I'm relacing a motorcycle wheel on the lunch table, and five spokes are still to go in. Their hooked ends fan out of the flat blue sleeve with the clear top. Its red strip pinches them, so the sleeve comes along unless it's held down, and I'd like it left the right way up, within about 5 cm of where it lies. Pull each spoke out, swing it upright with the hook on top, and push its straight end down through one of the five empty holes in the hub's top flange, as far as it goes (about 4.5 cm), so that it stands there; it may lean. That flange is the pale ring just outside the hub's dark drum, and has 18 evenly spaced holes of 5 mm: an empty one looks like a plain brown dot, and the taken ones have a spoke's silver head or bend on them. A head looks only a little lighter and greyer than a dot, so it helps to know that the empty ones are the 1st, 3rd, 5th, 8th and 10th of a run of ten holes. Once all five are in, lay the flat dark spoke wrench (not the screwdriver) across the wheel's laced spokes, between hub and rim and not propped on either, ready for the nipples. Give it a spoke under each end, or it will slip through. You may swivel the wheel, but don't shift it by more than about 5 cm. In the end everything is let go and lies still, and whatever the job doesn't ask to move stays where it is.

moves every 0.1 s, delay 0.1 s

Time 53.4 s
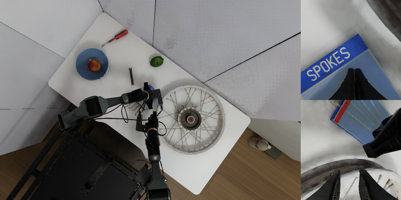C588 R503817237500588548504452588019 L507839270534594507518501402000

R473512508487466476500 L493517499498499503500
R473513510487467476500 L493517499498499503500
R473514511487467476500 L493516499498499503500
R474516512487468475500 L494515498499500503500
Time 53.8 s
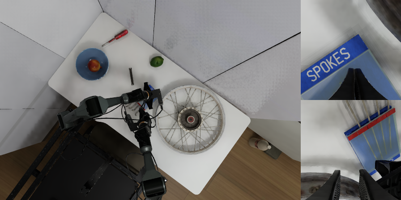C588 R495821241508593535461470587019 L507839270534594507518500402000

R475516513488470476500 L494515498499500503500
R477516512489473478500 L493515499499500503500
R482513510491479482500 L493515499499500503500
R486510508492484485500 L493515499499500503500
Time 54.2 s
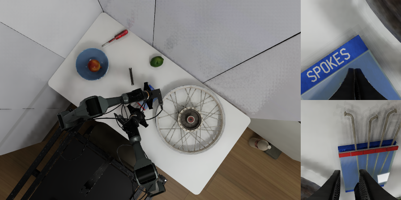C588 R487827246520594527431493572019 L507839270535594507518500402000

R492505504495491491500 L493515498499500503500
R496501501498495495500 L493515498499499503500
R498499500500498498500 L492515498498499504500
R498499500 L492515498498500504500
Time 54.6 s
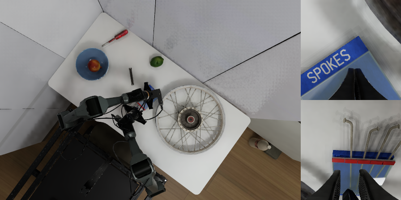C588 R486829247524594525426501567019 L508839270535593507518501402000

R498499500 L492515498499500504500
R498499500 L492515498499500504500
L492515498498499504500
L492515498499500504500
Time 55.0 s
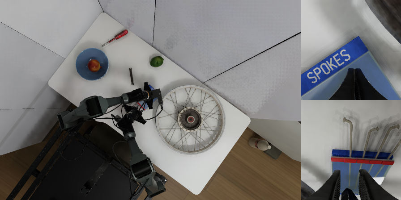C588 R485829247525593526425501566019 L508839270535593507518500402000

L492515498499500504500
L492515498499500504500
L492515499499500504500
L492515499499500504500
L492515499499500504500
R500507502 L492515498499500504500
R500513504500501500500 L492515498499500504500
R501520505 L492515498499500504500
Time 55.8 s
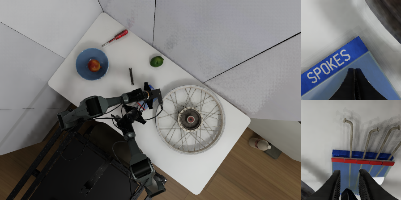C588 R485830247526593525425503566019 L508839270535593507518500402000

R502523506 L492515499499500504500
R501522506 L492515499499500504500
R501520505 L492515499499500504500
R501518503 L492515499499500504500
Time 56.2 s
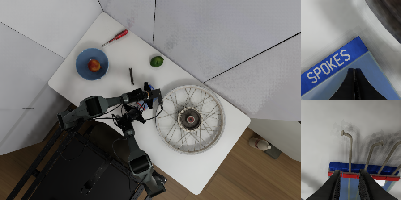C588 R485837248526593525425504566019 L508839270535593507518500402000

R502516502 L492515498499500504500
R503514500 L492515498499500504500
R503512499 L492515498499500504500
R503509499 L492515499499500504500
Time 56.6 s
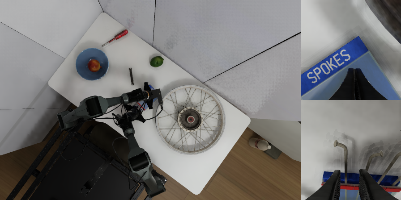C588 R485841248526593526425503566019 L508839270535593507518500402000

R503506498 L492515499499500504500
R503504498 L492515499499500504500
R503504499 L492515499499500504500
R503504499 L492515499499500504500
R503503499 L492515498499500504500
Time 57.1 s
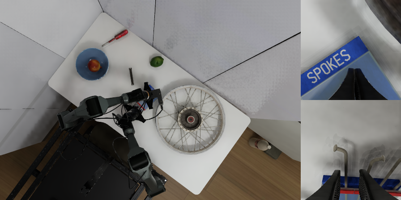C588 R485841248526593526425503566019 L508839270535593507518500402000

R503503498 L492515498499500504500
R502502499 L492515498499500504500
L492515499499500504500
L492515499499500504500
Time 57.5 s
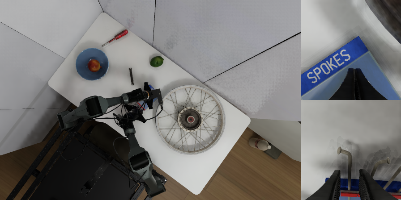C588 R486842248525593525425502566019 L508839270535593507518500402000

L492515499499500504500
L492515499499500504500
L492515498499500504500
R500500500500500500481 L492515498499500504500
R500500500500500500481 L492515498499500504500
R500500500500500500494 L492515499499500504500
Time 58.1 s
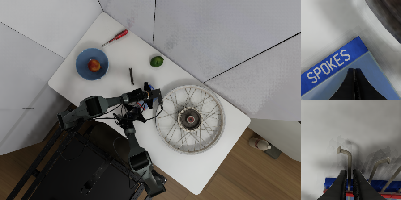C588 R486842248525593525425502566002 L508839270535593507518500402000

L492515499499500504500
L491515499499500504500
L492515498499500504500
R494500494 L492515498499500504500
R490499488 L492515498499500504500
R487499484 L491515499499500504500
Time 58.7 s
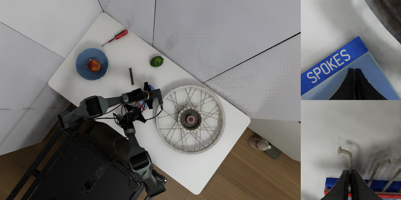C588 R486842248525593526426502567002 L508839270535593507518500402000

R482499479 L491515499499500504500
R479499476 L492515499499500504500
R478499476 L492515498499500504500
R478498476 L491515498498500504500
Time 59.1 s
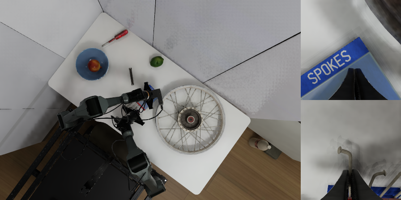C588 R482842243526593526426502567002 L508839270535593507518500402000

R478498476 L491515498498500504500
R478498476 L491515498499500504500
R478497476 L491515498499500504500
R478496477 L491514498499500504500
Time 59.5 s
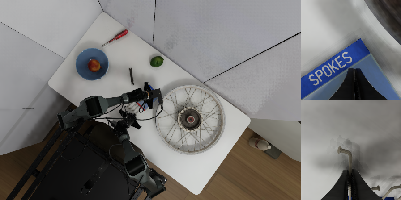C588 R476843237526593526426502567002 L508839270536593507518500402000

R478496477 L491514498499500504500
R479495478 L491514498499500504500
R479495478 L491514498499500504500
R479495478 L491515498499500504500
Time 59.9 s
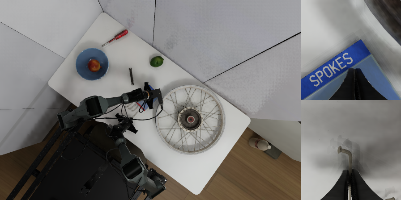C588 R471843231526593525426503567002 L508839270536593507518500402000

R479494478 L491514498499500504500
R483494484 L491514498499500504500
R490494491 L491514498499500504500
R498495495 L491514498499500504500
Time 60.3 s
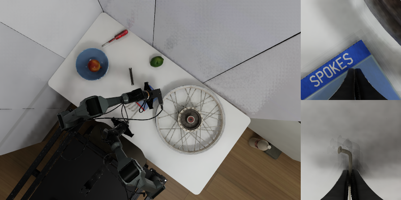C588 R466843226525593526425502566002 L508839270536593507518500402000

R500495497 L491514498499500505500
R500495497 L491514498499500504500
R500496497 L491514498499500504500
R499498498 L491514498498500504500
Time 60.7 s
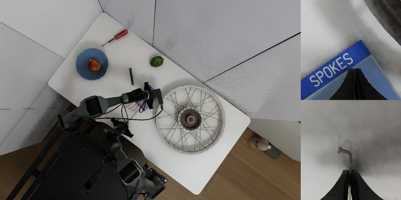C588 R466842226525593526425502566002 L508839270536593507518500402000

L491514498499500504500
L491514497499500505500
L491514498499500504500
L491514498499500504500
L491514498498500504500
L491514498499500504500
R498486498 L497502500499500504500
R496471495 L504491502499500504500
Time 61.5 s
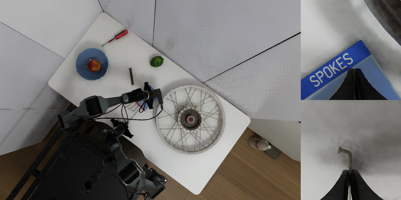C588 R466841225526593526426502567002 L508839270536593507518500402000

R503451490502502502499 L505476502499500504500
R511438487504503504499 L505462503499500503500
R531434482508507509499 L504449503
R547437477510510513499 L505439504
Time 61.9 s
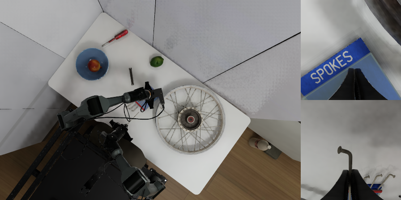C588 R468822221522593530429495570002 L508836270528596504517499402000

R558448474513517518499 L507439504502499493500
R559457474516522523499 L507443504503499490500
R548470480517527527499 L507449504503499488500
R538478485516528529499 L506453503503499487500
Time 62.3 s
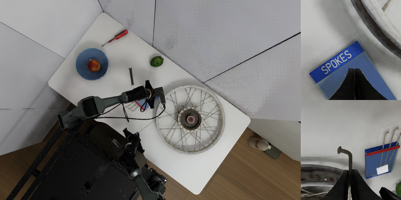C588 R488806211511591540450470581002 L509823270532594505518499402000

R526484496515529530499 L506454503503500486500
R519487503515530531499 L507453503504500485500
R514487513515530531499 L507453500502501484500
R512486519514531531499 L508453496500502483500
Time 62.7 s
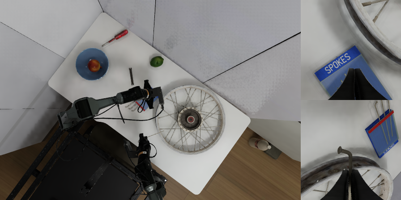C588 R497802209499585552492448585002 L509815270542591506517499401000

R512483527514531530499 L513464485494506484500
R514482531514531530499 L518475476489510484500
R518480536515532530499 L524483470485513484500
R522479539515532530499 L528487468483515483500
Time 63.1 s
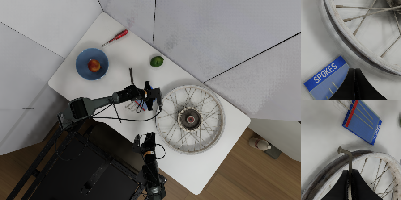C588 R501797217494576565538442572002 L513810263554584492507486401000

R527480543515532529499 L532486472483514480500
R532480546515532529499 L534481475484513478500
R540478549517533528499 L536472483487510474500
R546477550518533527499 L537466489489507471500
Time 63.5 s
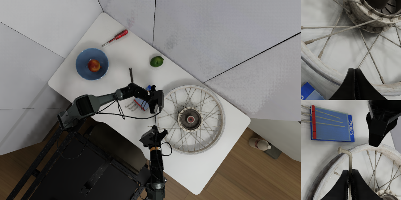C588 R510794229498565576577452543002 L522812255565569470491467406000

R554478549519534526499 L533464496492504473500
R560480548519534525499 L529464502494502476500
R567482544520534524499 L519468502497501483500
R573485541521534523499 L511472501499501489500
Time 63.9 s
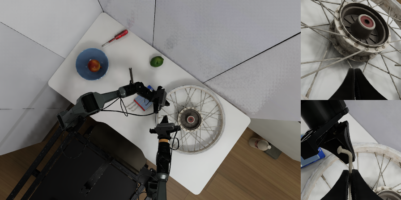C588 R528790242513553584596473502002 L531808255578551464482462409000

R572489533520531519499 L506475499500502493500
R569492527518528516499 L504477499500502494500
R556497518514521510499 L504478498500502495500
R545500512512515506499 L504478498500502495500
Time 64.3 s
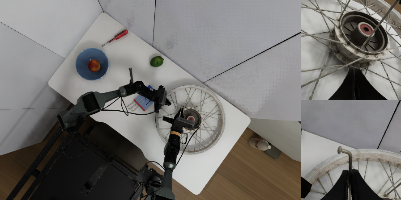C588 R548790251531544585595496468002 L531807255579549463481463409000

R533505506509509503499 L503481498500501496500
R526508504507506501499 L501485499500501497500
R516504504505503499499 L501489500
R510501503503501498499 L501493500
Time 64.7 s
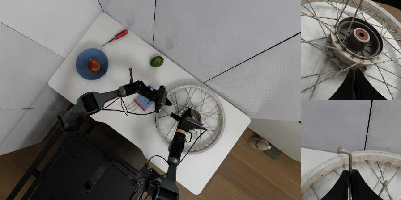C588 R556793251536540584591502459002 L532803254580547462478463410000

R506499502 L500497501
R505499502
R505498502
R505499502
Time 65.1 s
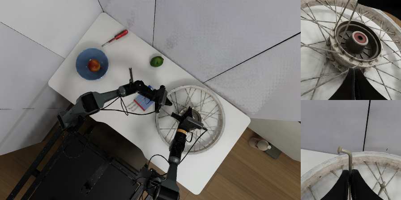C588 R557793252536539584592502460002 L532802254580546462478463410000

R504499502
R502498502
R501498501
hold
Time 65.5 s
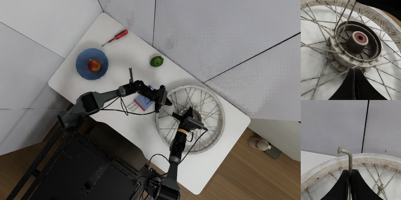C588 R557793252537538585591501460002 L532802254580546462478463410000

hold
R502501500
R503503500
R502504500
R501505499
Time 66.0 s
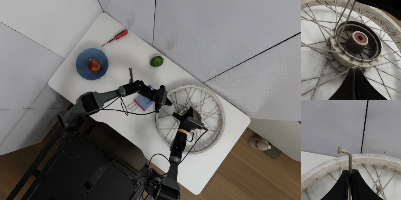C588 R558793252537538585591501460002 L532802254580546462478463410000

R500505499
R499506499
R499508498
R499509498
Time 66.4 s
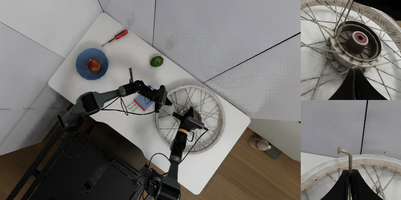C588 R559794252537537585591501460002 L532802254580546462478463410000

R499508498
R499507498
R499506498500500502499
R499506498500501503499
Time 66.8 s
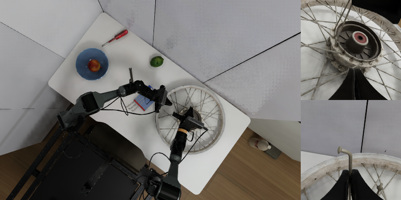C588 R559795252537537585591501460002 L532802254580546462478463410000

R499506498499500500499
R498506497497498496499
R498506497498499499499
R498506498500501503499
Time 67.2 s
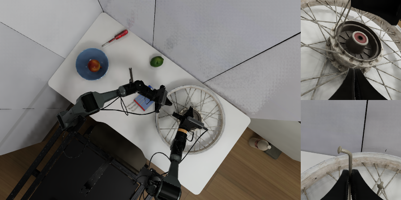C588 R558796252537537585592500460002 L532802254580546462478463410000

R499506498499500501499
R499506498498499498499
R499508498498499498499
R499509498499500500499
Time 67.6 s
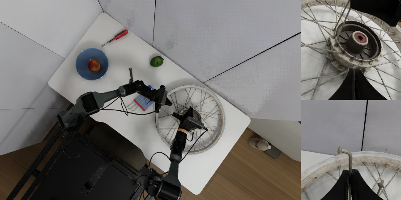C588 R559796252537536585592501460002 L532802254580546462478463410000

R498509497
R498509497
R498509496
R498509497497500501499
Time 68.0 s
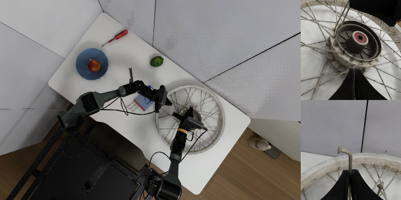C588 R559796252537535586592501460002 L532802254580546462478463410000

R498509497497500501499
R498509496497500501499
R498508497497500502499
R498508497
R499508497
R499508497
R498507497
R498507497
R498506498
R499505498
R499505498
R499505498
R499505498
R499504498
R499504499
R499503499
R499503499
R499503499
R499502499
R500502499
R500502499
R500502500
R500502500
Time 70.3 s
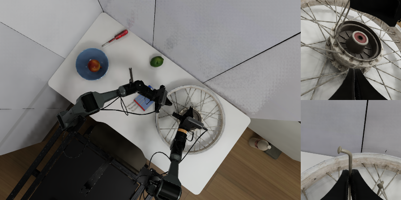C588 R559796252537535586592501460002 L532802254580546462478463410000

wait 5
R500500500
R500498500
R500498500
R500497500
R500497500
R500497500
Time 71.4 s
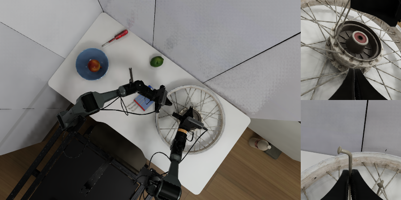C588 R559796252537536585592501460002 L532802254580546462478463410000

R500496500
R500494500
R500491500
R500489500
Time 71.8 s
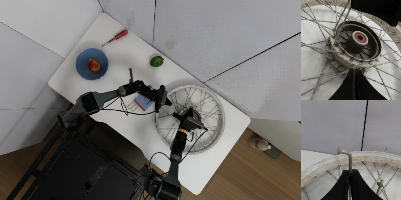C588 R558797252537538585592501460002 L532802254580546462478463410000

R501486500
R502482501503501499499
R502479503504501498499
R502472506506501497498
